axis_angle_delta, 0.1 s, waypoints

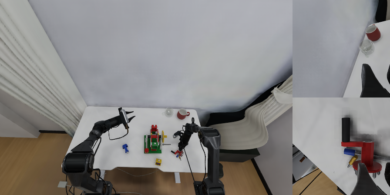R 292 -247 59, -41 17 -90, 58 -71 -40, 28. L 406 143 382, 58 -77 -27, -75 -38 -54, 24. Camera -63 62 1103, 66 -1 -75, 1 -100 2

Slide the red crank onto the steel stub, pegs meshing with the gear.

right position: -0.2 0.4 -1.4; rotation: 0.16 -0.75 0.65 0.7; gripper: 2.7
left position: 0.0 0.0 0.0; rotation: -0.40 0.92 0.05 0.2; gripper: 2.5
